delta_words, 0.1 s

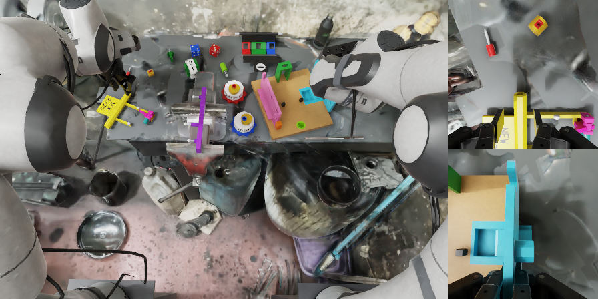R 338 875 568, -8 97 25, 96 1 27, 9. L -324 862 577, 1 100 0, 92 -1 -39, 41. Camera 922, 1 92 39, 100 -1 0

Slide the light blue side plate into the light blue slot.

R left 11 down 1 near 3 tipaway 0 close 9 L right 0 close 1
